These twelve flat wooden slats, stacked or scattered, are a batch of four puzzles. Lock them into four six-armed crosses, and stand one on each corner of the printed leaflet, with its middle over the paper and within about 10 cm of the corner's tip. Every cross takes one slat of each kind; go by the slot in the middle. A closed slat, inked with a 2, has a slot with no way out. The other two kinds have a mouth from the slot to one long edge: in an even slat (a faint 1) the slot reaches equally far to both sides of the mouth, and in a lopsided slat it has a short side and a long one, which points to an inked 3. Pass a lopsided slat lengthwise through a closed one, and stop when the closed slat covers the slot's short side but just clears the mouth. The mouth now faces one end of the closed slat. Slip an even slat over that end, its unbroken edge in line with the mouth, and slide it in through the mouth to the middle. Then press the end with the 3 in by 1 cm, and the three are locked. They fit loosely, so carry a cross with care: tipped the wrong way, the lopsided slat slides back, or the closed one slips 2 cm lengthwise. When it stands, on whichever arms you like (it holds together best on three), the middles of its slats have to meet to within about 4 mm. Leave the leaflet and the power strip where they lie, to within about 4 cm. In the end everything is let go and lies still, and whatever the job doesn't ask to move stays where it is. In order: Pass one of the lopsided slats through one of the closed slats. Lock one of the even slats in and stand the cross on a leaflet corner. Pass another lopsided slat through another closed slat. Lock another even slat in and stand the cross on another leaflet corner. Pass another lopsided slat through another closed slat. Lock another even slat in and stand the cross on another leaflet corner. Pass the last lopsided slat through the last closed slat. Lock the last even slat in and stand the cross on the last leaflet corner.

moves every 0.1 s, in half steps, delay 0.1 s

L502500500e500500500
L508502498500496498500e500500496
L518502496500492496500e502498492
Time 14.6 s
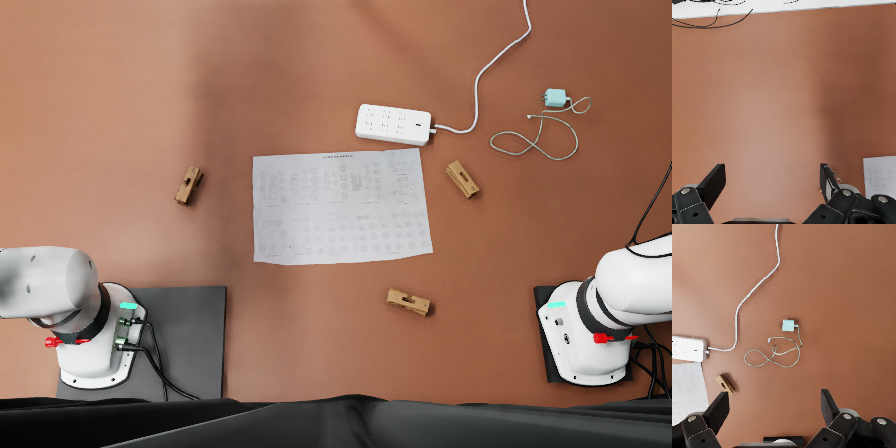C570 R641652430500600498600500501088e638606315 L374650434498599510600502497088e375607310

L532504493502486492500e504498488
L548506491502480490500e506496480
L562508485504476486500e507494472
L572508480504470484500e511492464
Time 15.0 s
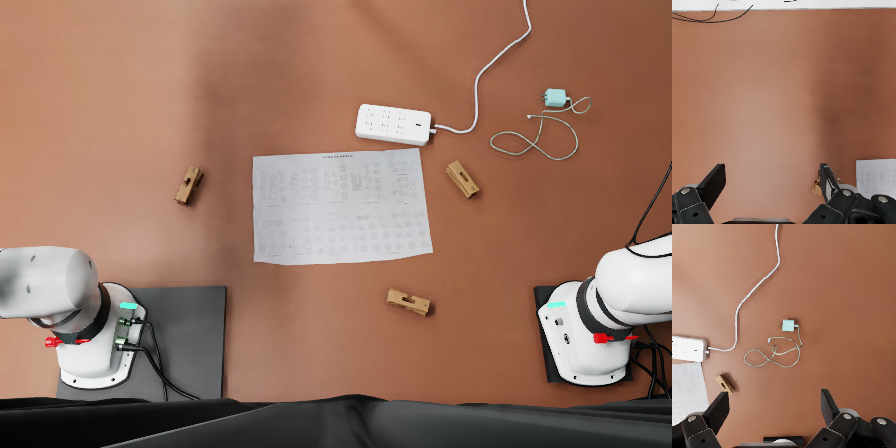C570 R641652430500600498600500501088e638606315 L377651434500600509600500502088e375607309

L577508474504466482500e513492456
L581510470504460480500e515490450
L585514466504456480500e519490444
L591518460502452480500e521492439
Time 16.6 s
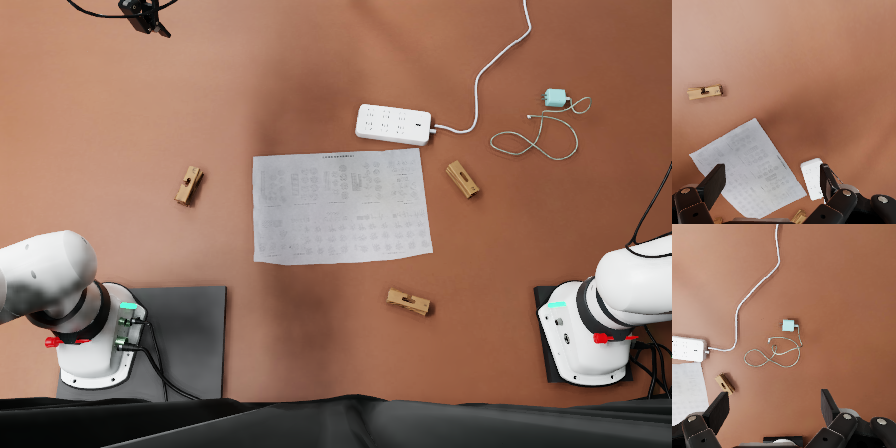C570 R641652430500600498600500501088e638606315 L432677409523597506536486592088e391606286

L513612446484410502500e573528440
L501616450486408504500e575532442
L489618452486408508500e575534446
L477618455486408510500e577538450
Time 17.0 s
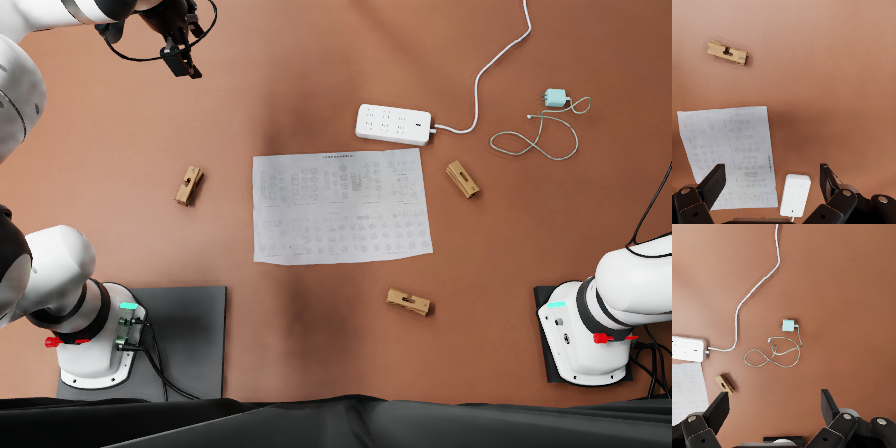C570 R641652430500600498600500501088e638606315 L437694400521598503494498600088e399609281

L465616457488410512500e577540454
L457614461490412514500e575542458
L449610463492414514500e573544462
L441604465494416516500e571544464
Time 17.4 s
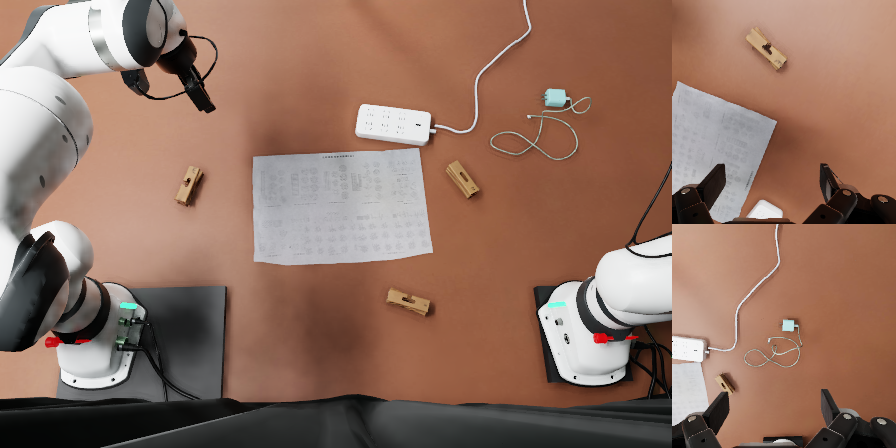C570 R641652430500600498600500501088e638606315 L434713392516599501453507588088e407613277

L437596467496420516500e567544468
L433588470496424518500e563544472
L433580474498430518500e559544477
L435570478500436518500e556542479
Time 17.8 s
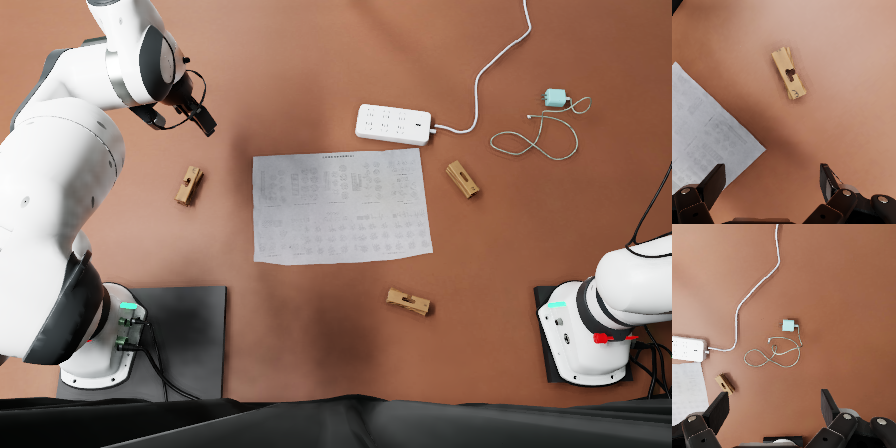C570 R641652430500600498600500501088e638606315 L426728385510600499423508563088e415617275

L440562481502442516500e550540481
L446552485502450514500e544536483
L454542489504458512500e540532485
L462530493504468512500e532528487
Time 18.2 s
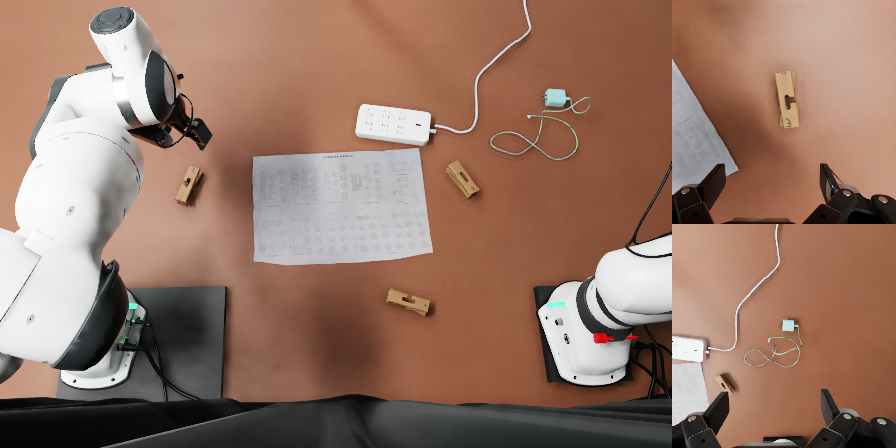C570 R641652430500600498600500501088e638606315 L419738381504600498408505539088e420621274

L472518499504476510500e526522487
L482510504506486508500e520518490
L490504508506490506500
L494502510506494504500
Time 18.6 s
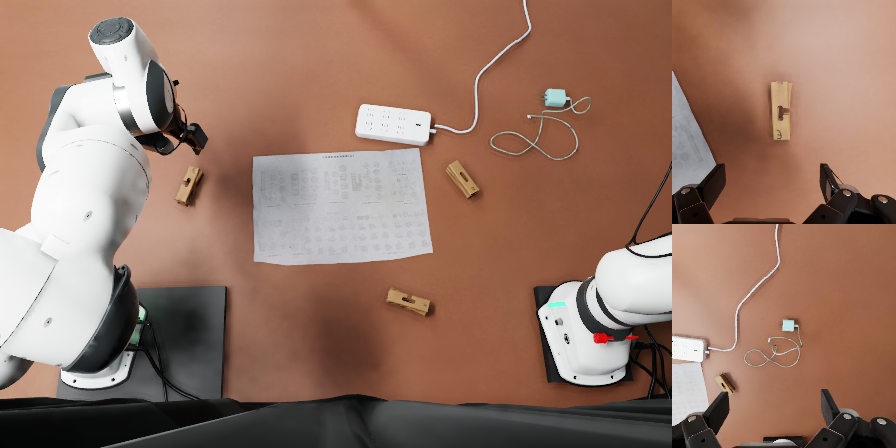C570 R641652430500600498600500501088e638606315 L415741379501600498405502530088e422622273

L496502510506494504500
L496502508506496504500
L496502506504496504500
L496500504
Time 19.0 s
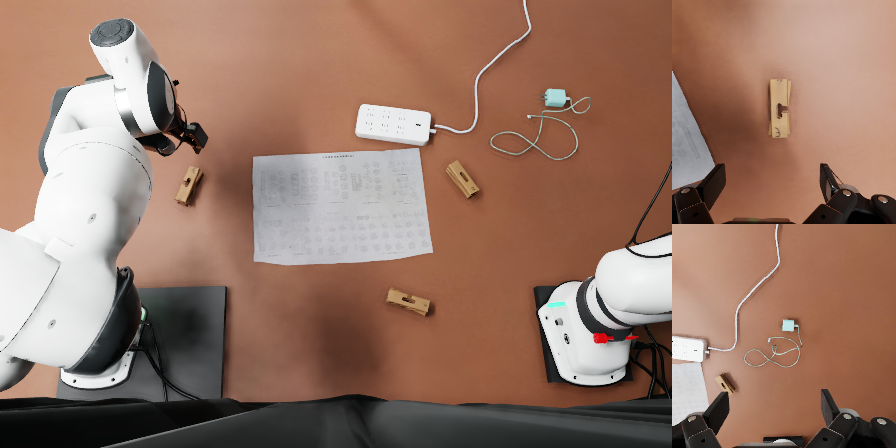C570 R641652430500600498600500501088e638606315 L415741380501600499404501528088e423623272

L496500502
hold
hold
hold
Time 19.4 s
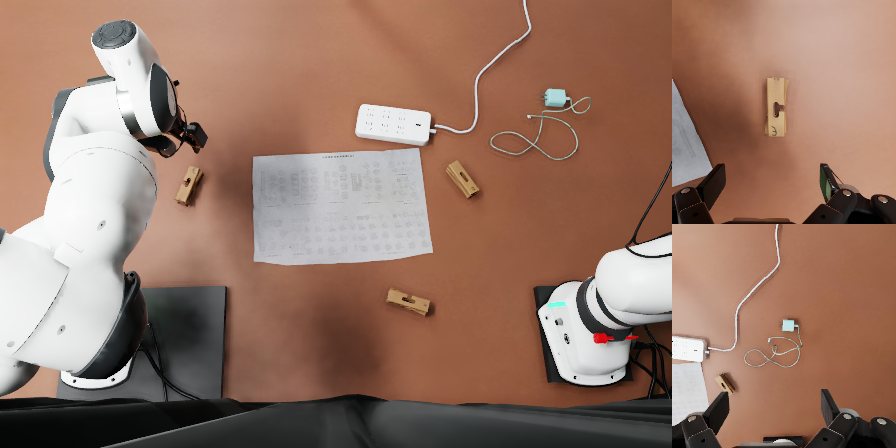C570 R641652430500600498600500501088e638606315 L414741380499600501404499527088e424624272

hold
hold
R488518490500498500460 L502518500500500498460
R475534479500496500460 L502536500500500498460
R461554467500494500460 L502556500498502498460
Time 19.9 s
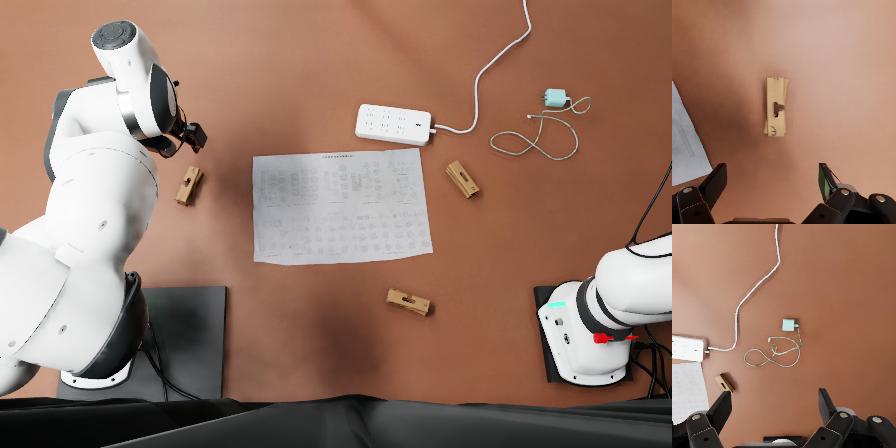C570 R641653430500600497600500501079e638606315 L414742380499600501404499527081e424625272

R451566455502494500470 L504568498498502498467e515502544
R453562451504494500480 L506564500498504496476e515502546
R453564445504494500490 L506554500498506496485
R453566441504492500500 L504544502498506496495
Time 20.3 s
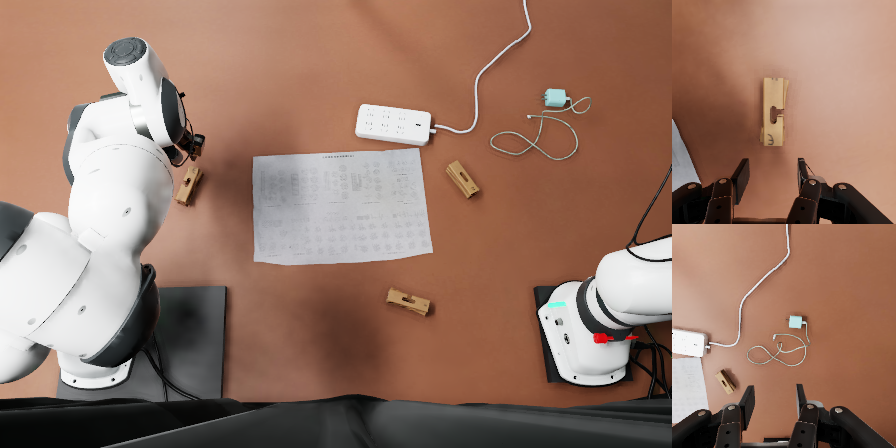C570 R635662427500600496600500505044e637605311 L414751380498600501403498525046e427626277

R451570439504492500500 L506538504500506496500
R463552451504494500500 L510524504500506494500
R463552451504494500500 L514512504500506494500
R461556451506494500500 L514502504500506494500e498496510
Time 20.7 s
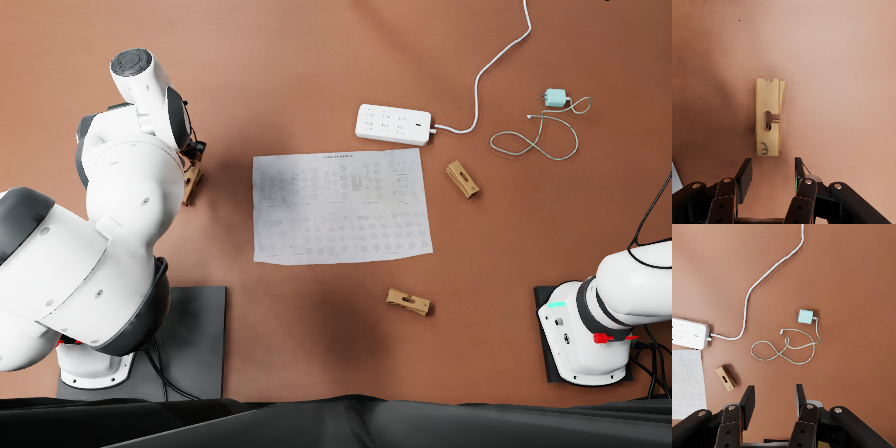C570 R628672421500600496600500510044e637604304 L413757380497600501403497525044e430627280

R453564447506492500500 L516500504500506494500e498498506
R463550455506494500500 L514498504500506494500
R461552453504494502500 L512498504498506496500
R459554453504492502500 L510498504498506496500
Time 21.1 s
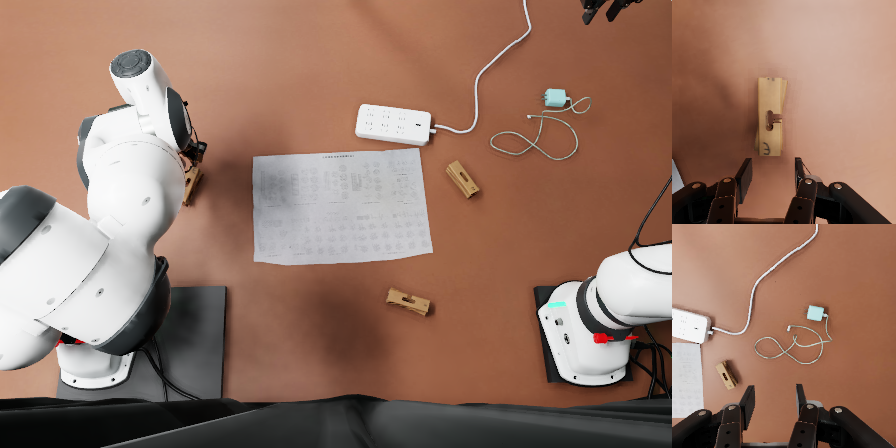C570 R622681415501600496599500515044e637604299 L413757380498600501403498526044e430627280

R453562449504490502500 L510498504
R461548457504492502500 L508498502
R459550455504492504500 L506500498
R457552455506492504500 L504500496e506508496
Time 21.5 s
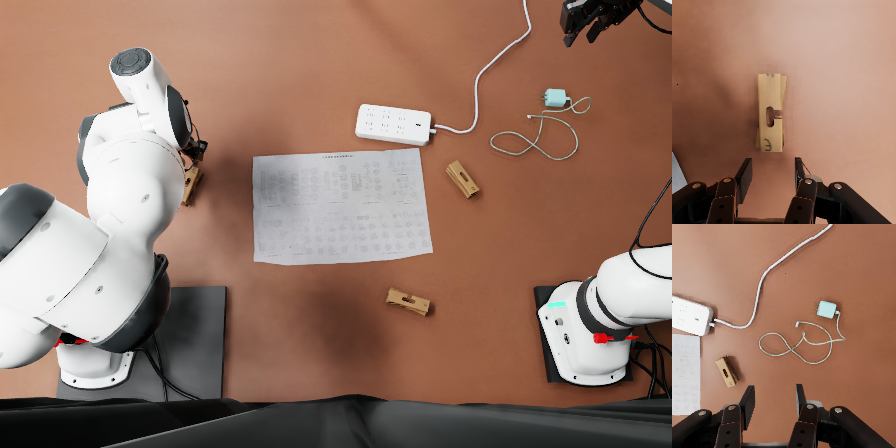C570 R617689410502600496598499520044e637603295 L414757381499600501404499528044e430627281

R449560451506490504500 L504500496e510510494
R459546457504492504500
R457548455504490504500
R455552455504490504500 L494498502
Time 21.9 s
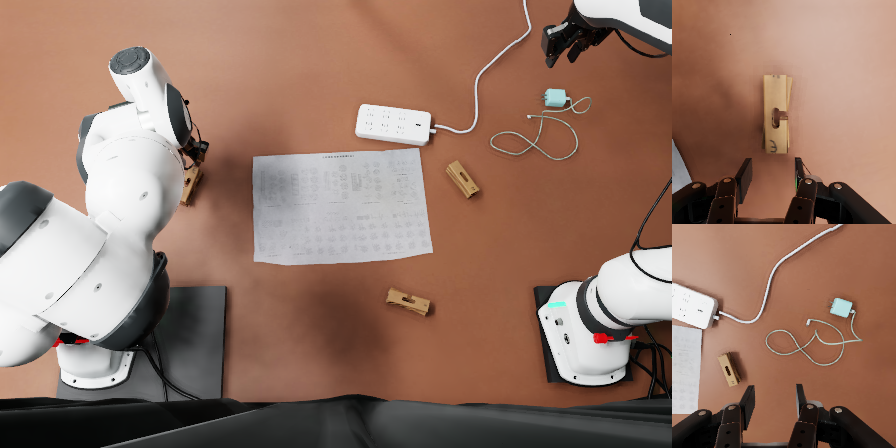C570 R612697406502600497597499525044e637603293 L415757380501600500404501528044e429627281

R449560451504488504500 L494498502
R459546459504492504500 L494498502
R459548457504490504500 L494498502
R457550457504490506500
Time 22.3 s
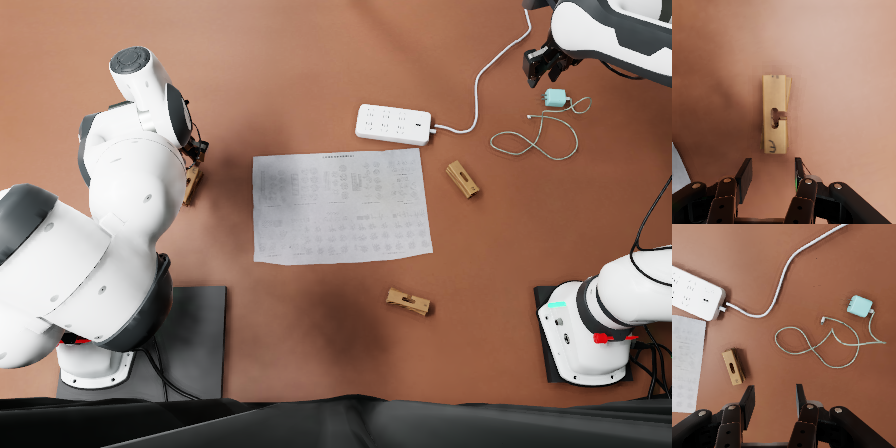C570 R605707400502600497595499531044e636603291 L415757380500600500404500528044e430628281

R451558451504490506500
R461544459504492504500
R461548459504490504500 Le504506494
R457550459504490504500 Le504506494
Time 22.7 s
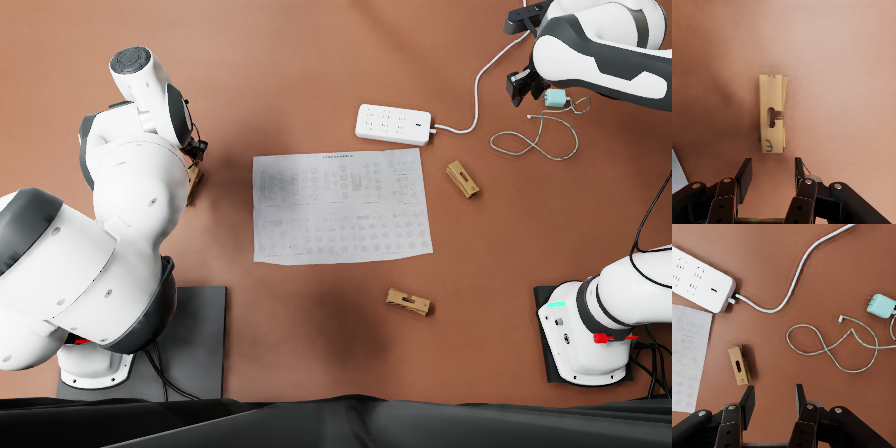C570 R599715394502600498593499536044e636603291 L414757380499600500404499528044e431629280

R451560455504490504500
R459546463502492504500
R459552463502494504500
R457558465502494504500
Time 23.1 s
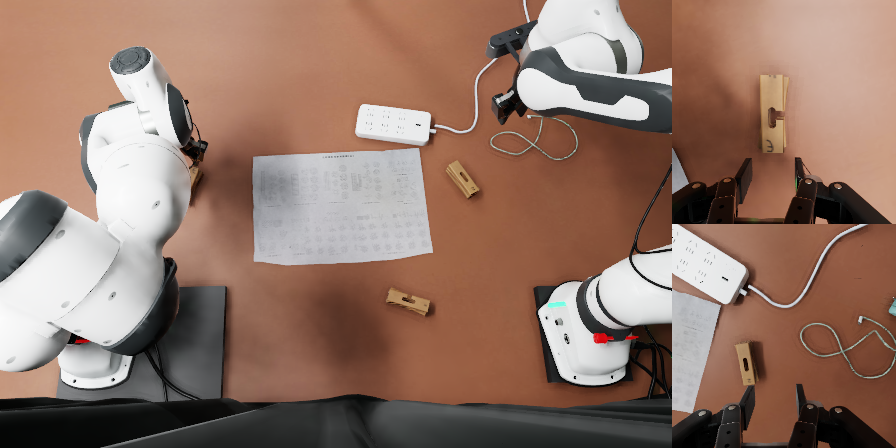C570 R593723389502600499591499541044e635603291 L414757380500600500404500528044e432629280

R451570461502494504500
R459556467
R459560467500496502500
R457562469500496504500
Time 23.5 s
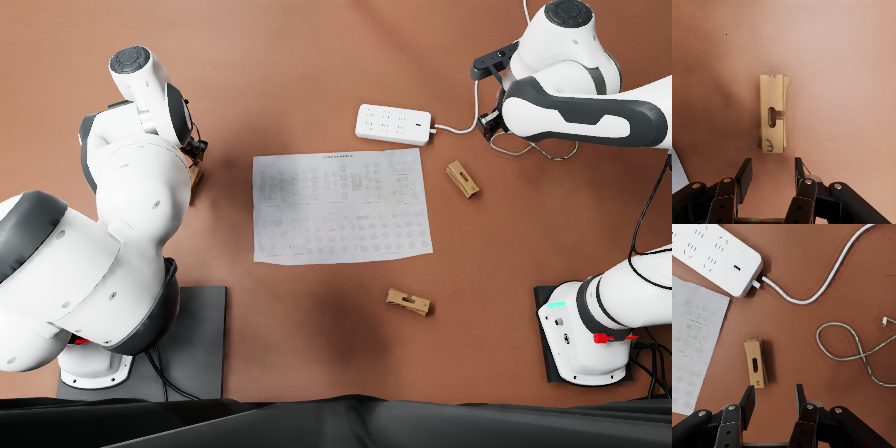C570 R588732384501600500589499545044e634604294 L414757380500600500404500528044e432629280

R453572465500496504500
R463558471
R467560475500498502500
R474558483
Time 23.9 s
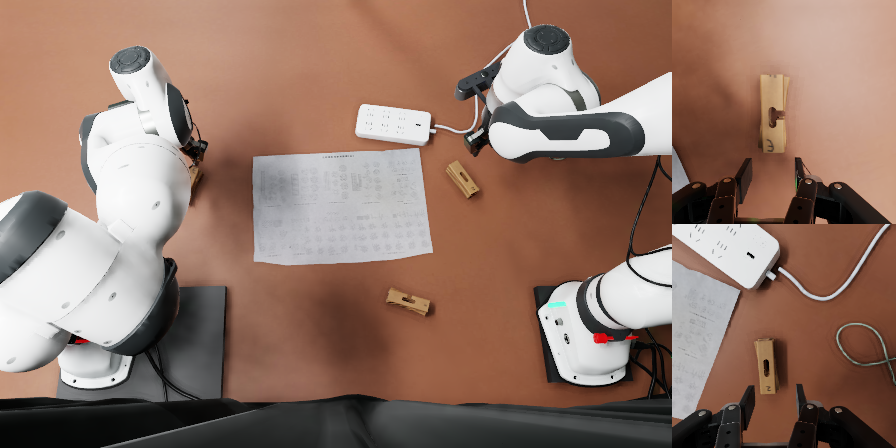C570 R583741380501600499587499549044e631604299 L414757380500600500404500528044e432629280

R476558485 Le506508494
R480554486 Le508508494
R484540490
R490534496
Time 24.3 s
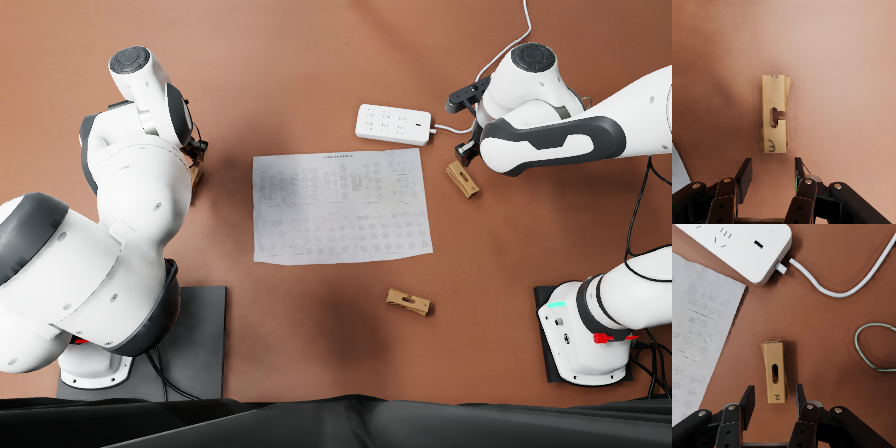C570 R580750377500600499587501549044e628605305 L415757380500600500404500528044e432630280

R494526500
R496524500
R498522500
R498522500
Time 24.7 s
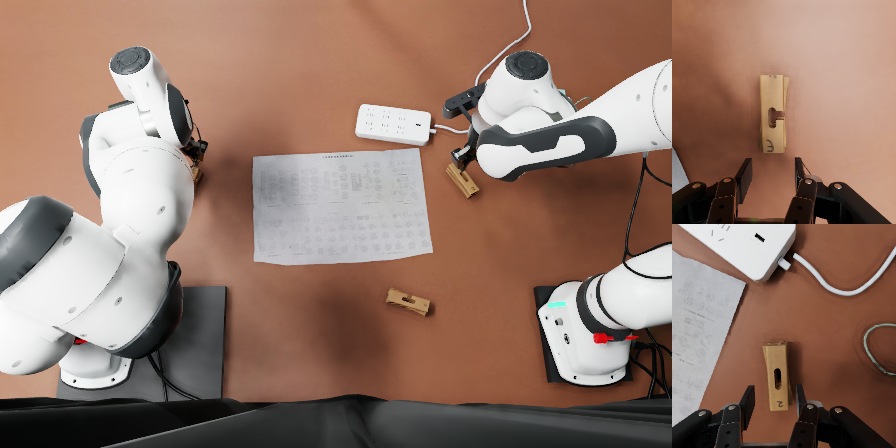C570 R579754377500600498587501549044e627606309 L414757380500600500404500528044e433630279

R498520500
R500520500
R500514500
R500508502
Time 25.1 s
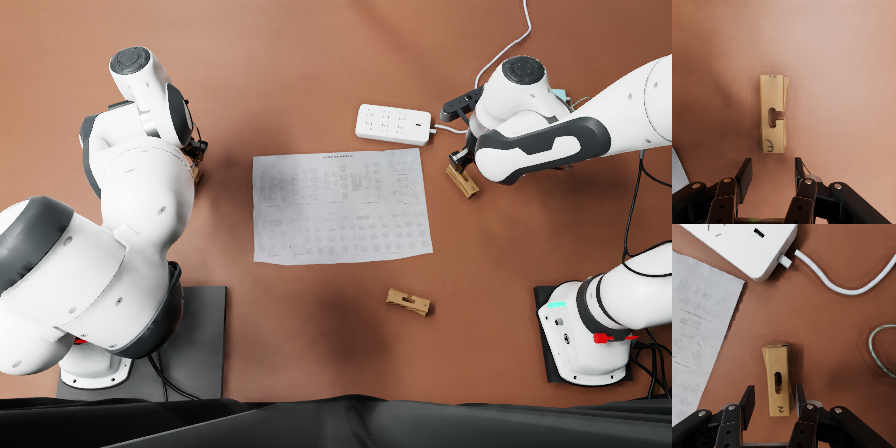C570 R579757377500600498587501549044e626606312 L414757380500600500404500528044e433630279

R500504502
hold
hold
hold
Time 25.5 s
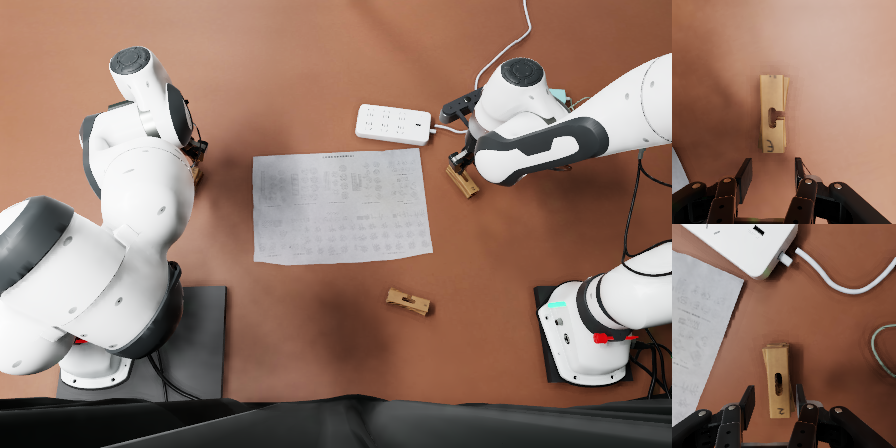C570 R579757377500600498587501549044e625607312 L414757380500600500404500528044e433630279

hold
hold
hold
hold
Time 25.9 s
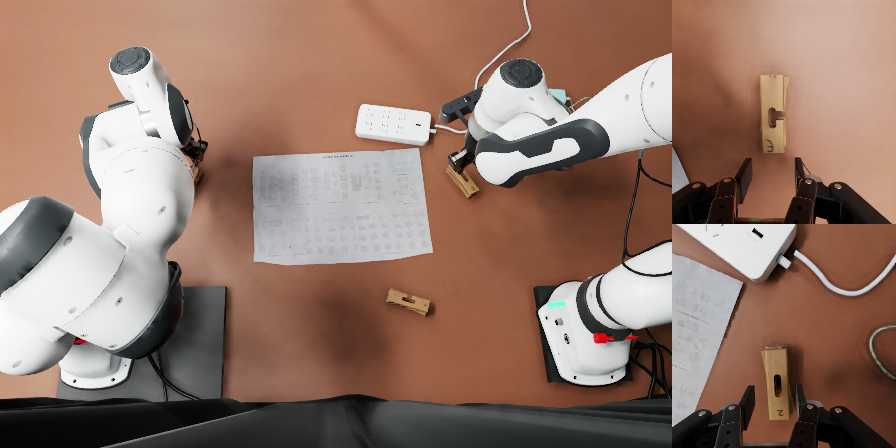C570 R579757377500600500587500548044e625607312 L414757380500600500404500528044e433630279

hold
hold
R506516494500496500500 L504516492
R510530492502494500500 L506528486
R512538488500492500500 L504536482
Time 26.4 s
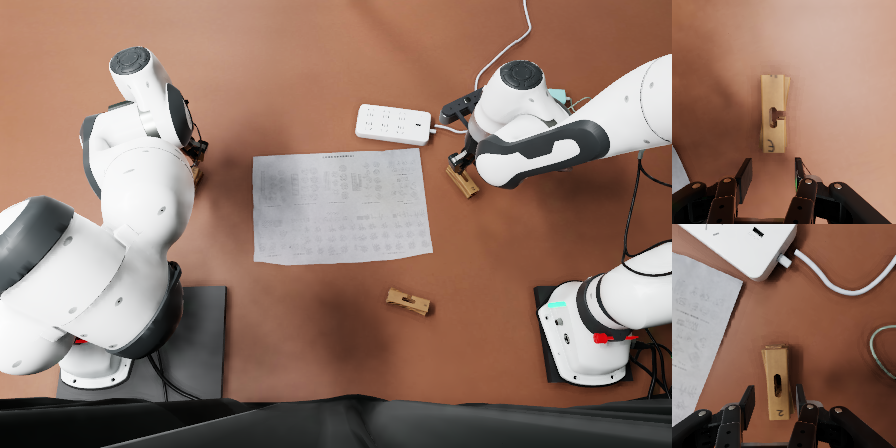C570 R579758377500600500587500549044e625607313 L415757380500600500404500528044e433631279

R510540492 L498538488
R506536498 L490534498
R504530504 L486528506
R504526506 L486524510504498504500
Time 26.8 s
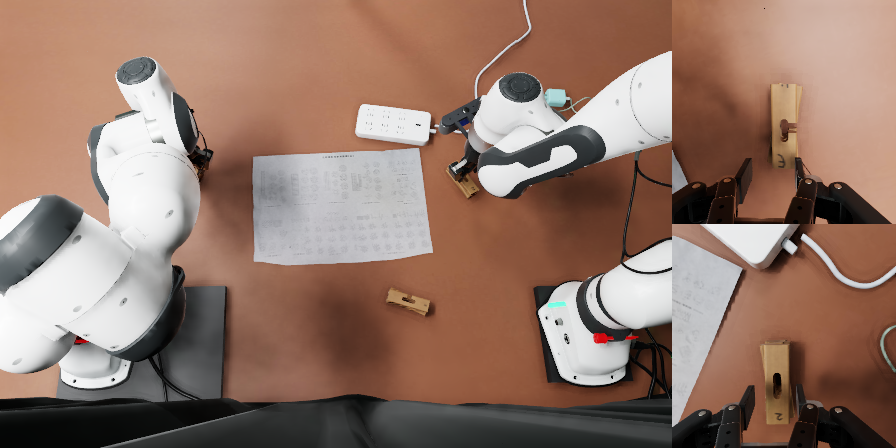C570 R580763375500600500585500552044e624608316 L417762377501600498404502528044e434631279

R504524508 L488522510504498504500
R504520510 L490520510506498504500
R504518510 L490520512506500504500
R504518512 L490520512506500504500
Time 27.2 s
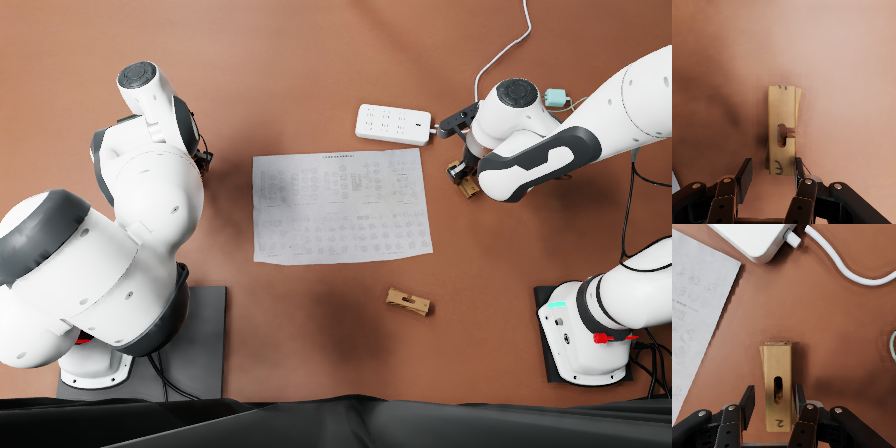C570 R580767374500600500585500552044e623609320 L416764377501600498404502527044e434632281

R504514512 L490516512
R504510512 L490512512
R502506512 L490508514
R502502512 L490506514
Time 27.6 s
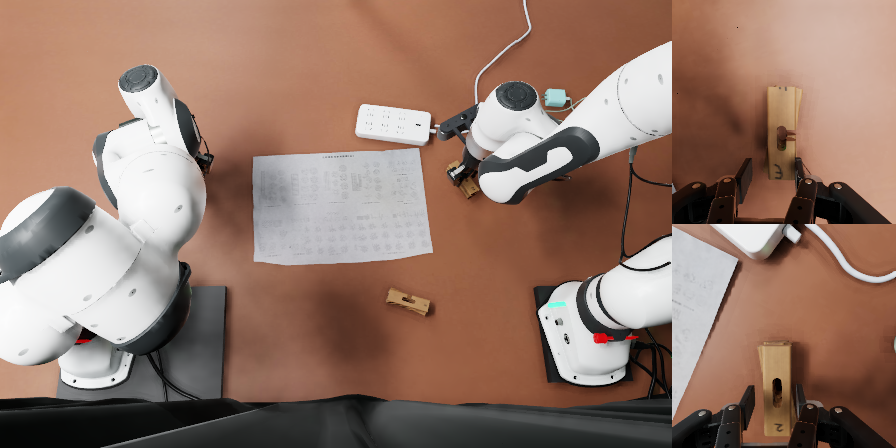C570 R580768374500600500585500552044e623610321 L416766376501600498404502527044e435632282

R502502514 L490506514
R502502512 L494506510
R500502506 L498504508
L500500504
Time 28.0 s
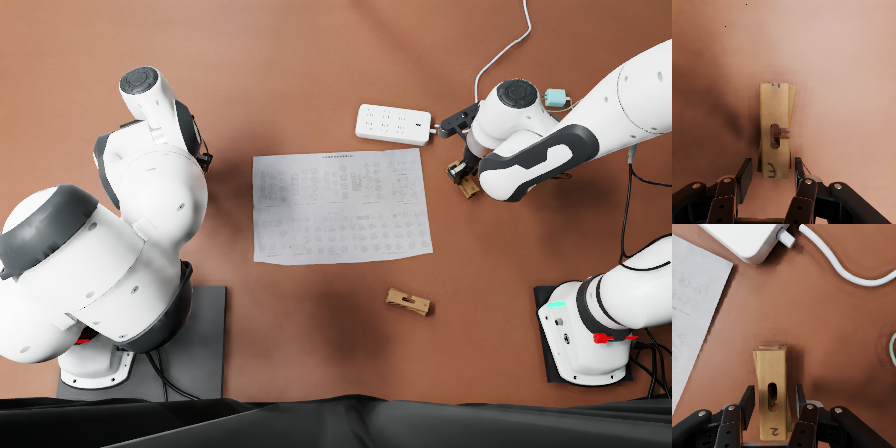C570 R581768375500600500586500551044e623610322 L415767378500600500404500527044e435633282

L502498504
hold
hold
hold
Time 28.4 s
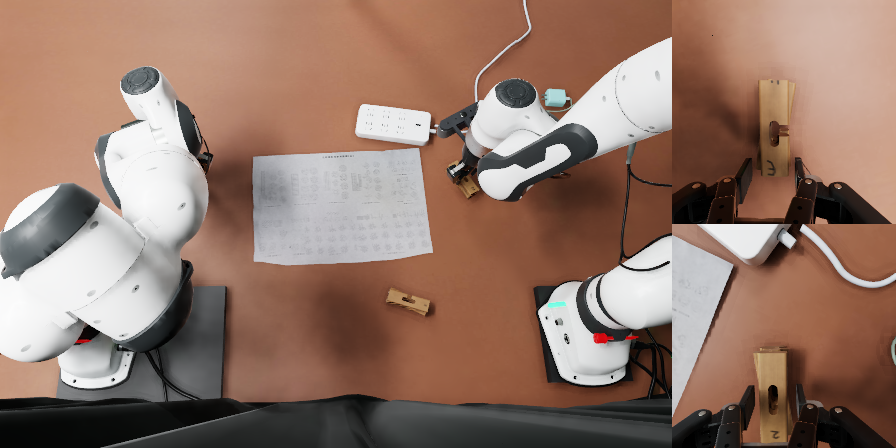C570 R580769376500600500586500552044e622610323 L415767378499600501404499527044e435633283

hold
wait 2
L500500498498500500460
R502496498 L500500498498500500460
R502496500500500500460 L500492498498500500460
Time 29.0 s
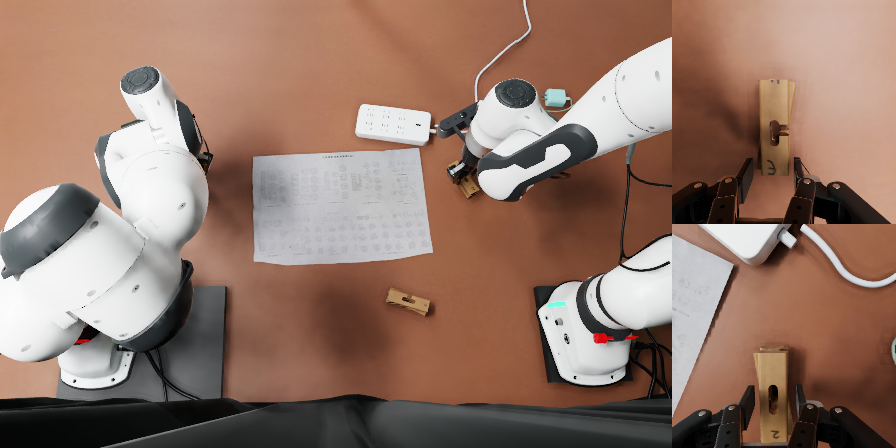C570 R580769375500600500586500552044e622610323 L415767378500600501404499527037e435633283

R502496500500500500460 L500484498498500500467
R500488500500500500460 L500468498498500500473
R500480500500500500470 L500454494498500500473
R500464500502500500472 L514436488496500500473
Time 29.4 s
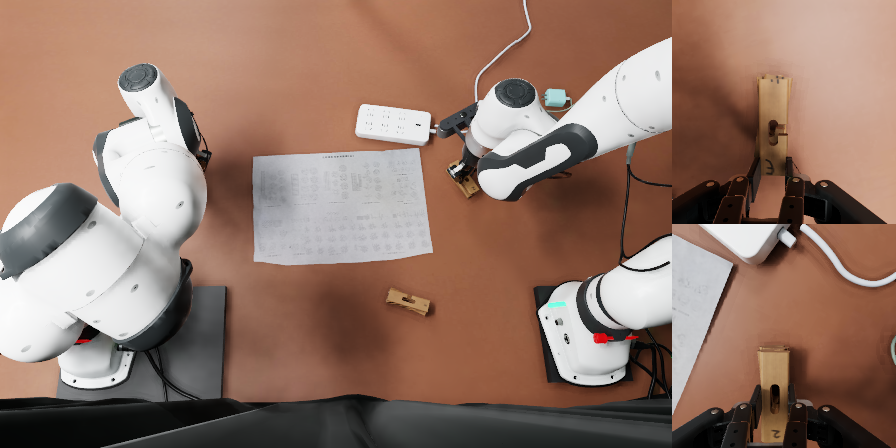C570 R581769375500600500586500552028e622610322 L414765380499600502404499527027e435632282

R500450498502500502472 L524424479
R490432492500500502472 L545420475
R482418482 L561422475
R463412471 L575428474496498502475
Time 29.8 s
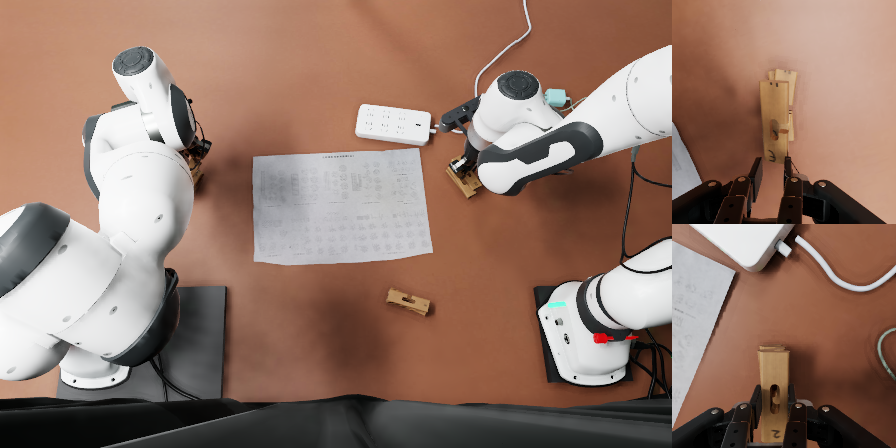C570 R580763376501600500586499551028e624608317 L418754381501600502404500529020e432630276

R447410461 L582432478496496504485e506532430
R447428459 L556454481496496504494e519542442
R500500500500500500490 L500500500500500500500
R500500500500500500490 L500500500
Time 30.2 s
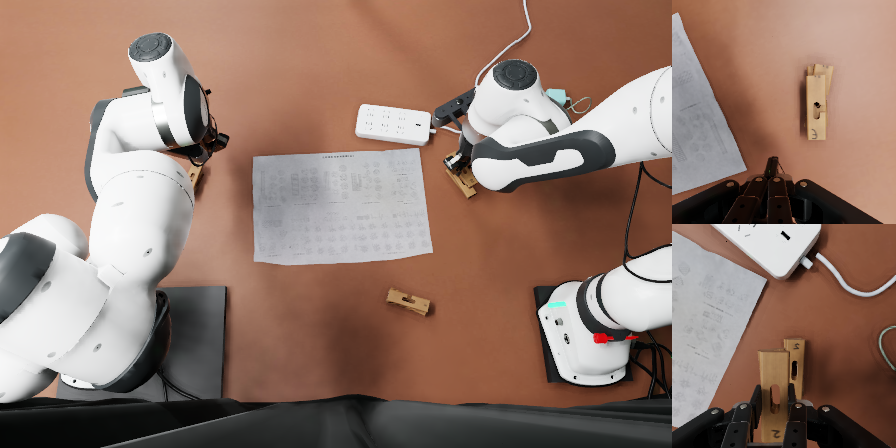C570 R574751373501600500585499553028e626605306 L430746380503600502404502529000e430631269

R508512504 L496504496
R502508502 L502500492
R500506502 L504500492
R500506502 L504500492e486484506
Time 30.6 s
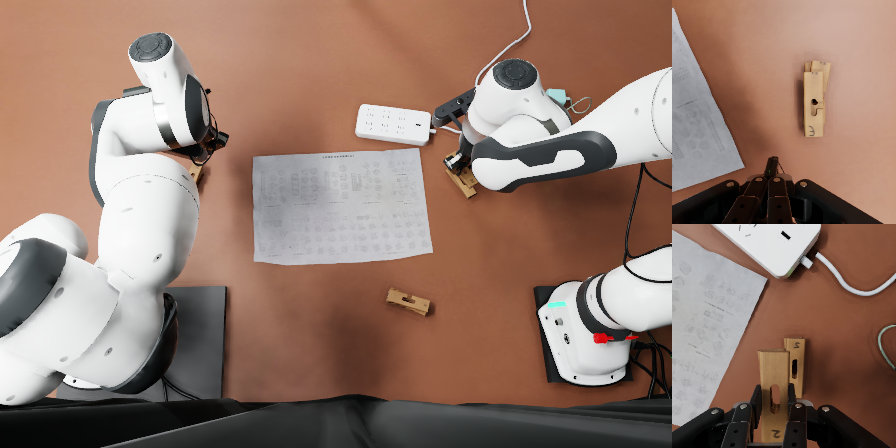C570 R575752372501600500585499552028e627605306 L430746381503600503404502529000e432632269

R506514506 L494504492496500498540
R514520510 L484510492496500500540e510512500
R522534515 L468516493496498500540e516514506
R528544519 L452524493496498500533
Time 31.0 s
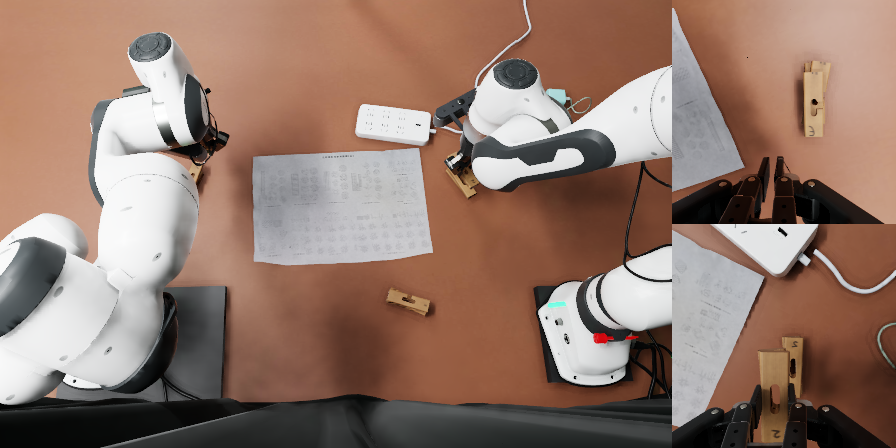C570 R576753373501600499585499552028e626605307 L429746381503600503404502529014e432632269

R526554517 L440534493494498502525
R524560513502498504490 L438540493494498504516
R516548510 L454534493496498504507
R510540508 L468536495
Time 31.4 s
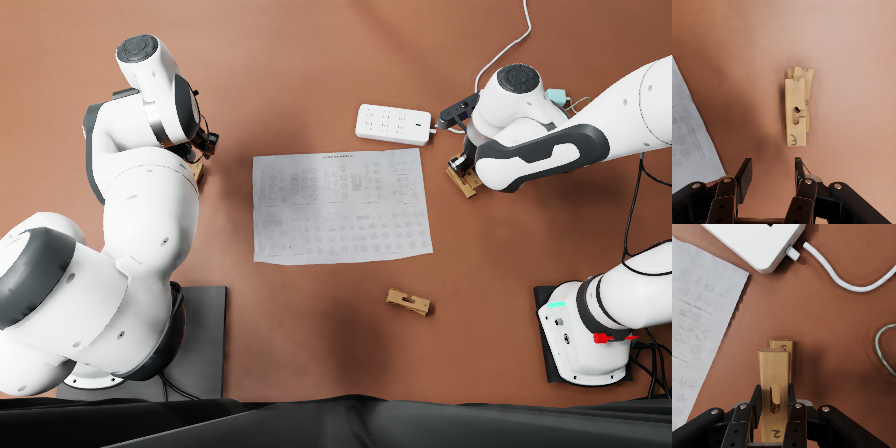C570 R579759375501600499586500552028e625607313 L422750381502600500404502528044e434633273

R504532506 L478538495498498502500
R502526506 L480538496
R502524506 L482536498e520520512
R502522506 L486530500e518520508
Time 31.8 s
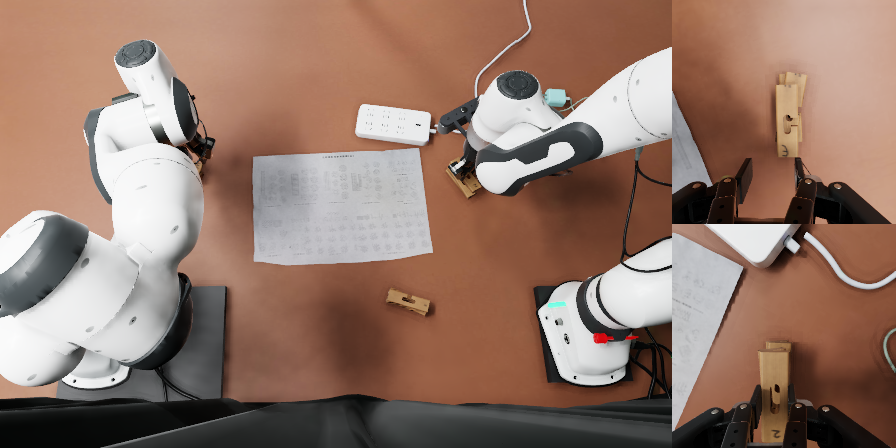C570 R580764375501600499585500553028e624608318 L419755380502600498404502527043e435634276

R502520506 L490526500
R500516506 L490522500
R498516506 L492514502
R498516506 L492508502
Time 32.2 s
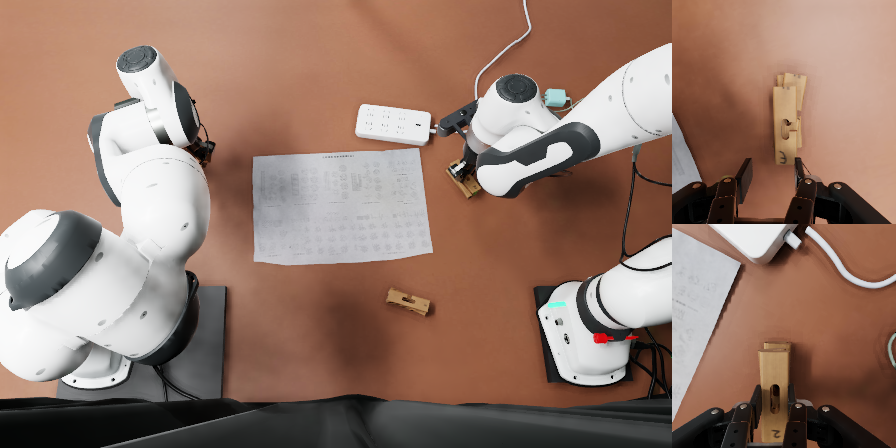C570 R580766375501600499584500554028e623609320 L419758380502600498404503527043e437636277

R498516506 L492506504
R498516506 L492504504
R496512506 L492504504
R496508506 L494504502
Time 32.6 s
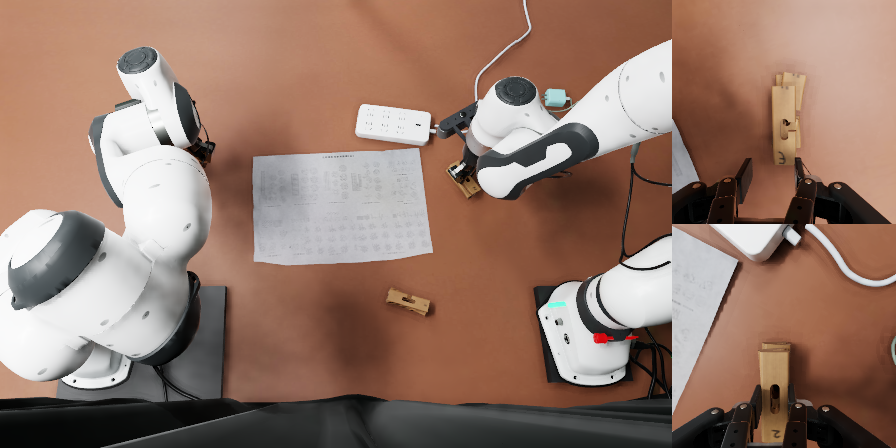C570 R581768375501600499584500554028e623610322 L418758380502600498404502527043e437636277

R494506508504504502516 L494504500
R494504508504502502516 L496502498
R496504508504502502516 L496502498
R496504504502502502509
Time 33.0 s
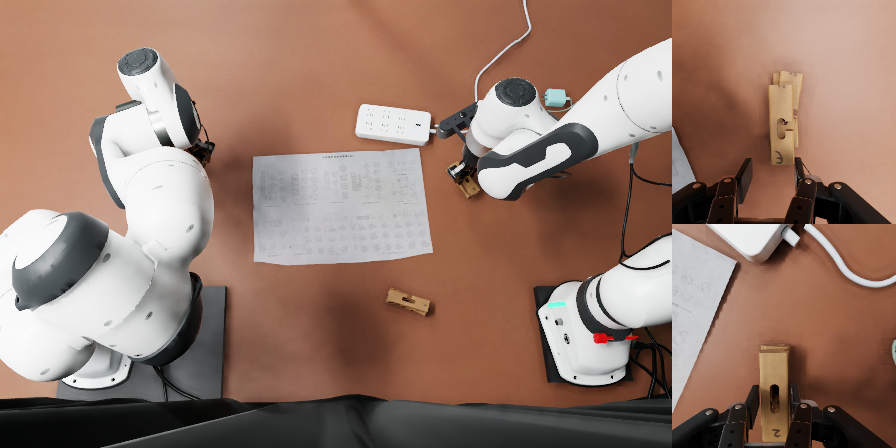C570 R581768375500600499585500553039e623610322 L418759380501600499404501527043e438637277

R496502500
hold
hold
hold
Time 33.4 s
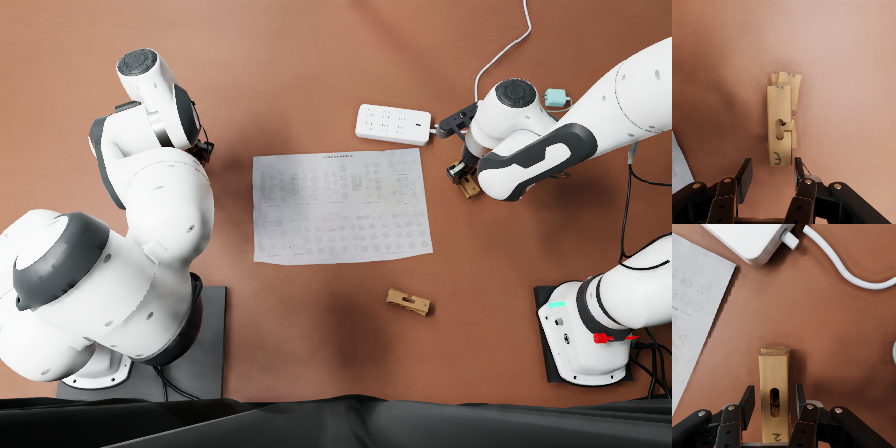C570 R580769376500600500585500553044e622610323 L417759380501600499404501527043e438637277

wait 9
L500512502500498502500
L498520506
L498526508502496504500
L496526510
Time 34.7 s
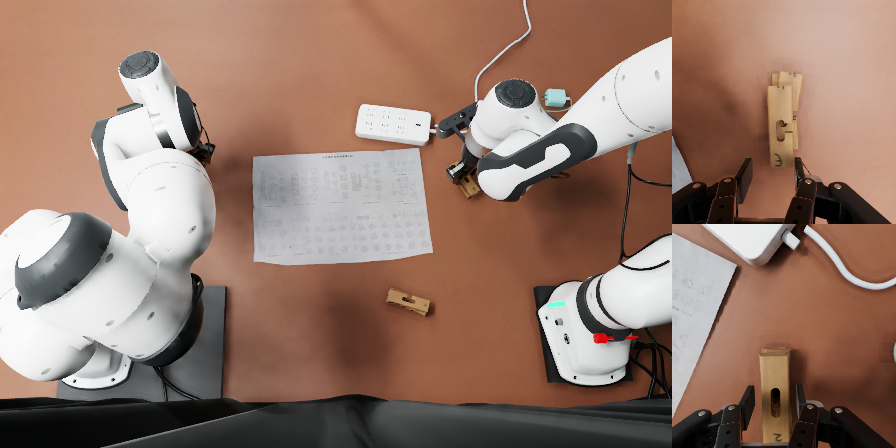C570 R580769376499600500585500553044e622610323 L418761380500600499404501527043e438637277

L496524510
L496522510
L498520510
L498518512
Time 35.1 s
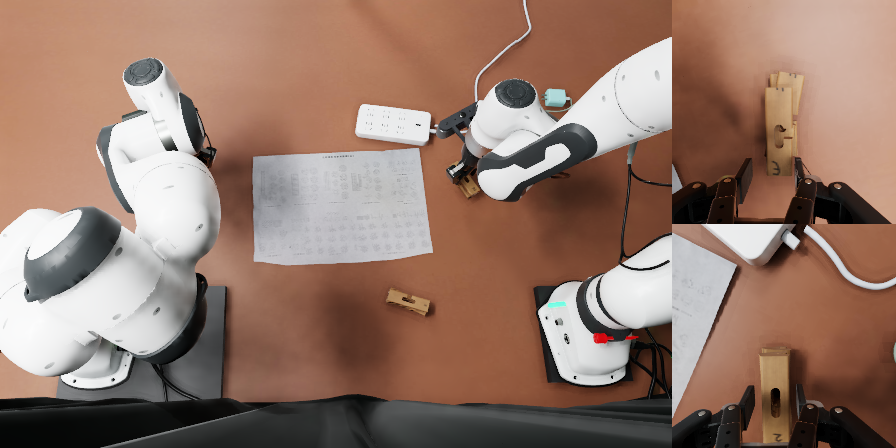C570 R580769376499600500585500553044e622610323 L417764380500600500403500525043e439638279

L500516512
L500512514
L502506514
L502502516
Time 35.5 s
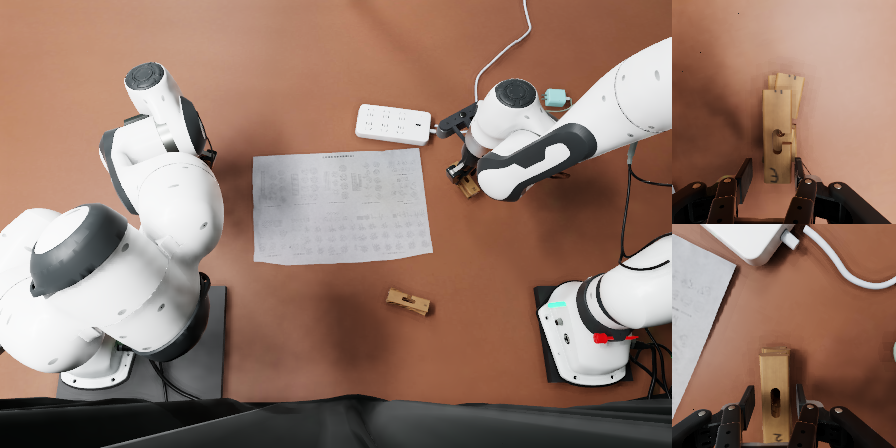C570 R580769376499600500585501552044e622610323 L417767379500600500403500525043e440639280

L502500516
L502500514
L502502514
L502502512
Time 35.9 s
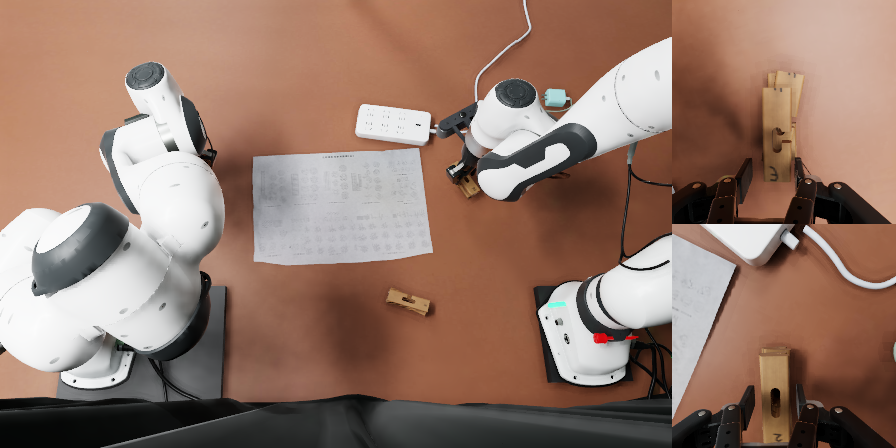C570 R580769376499600500585501552044e622610323 L417767380499600500403499525043e440639280

L500502508
hold
hold
L502500496
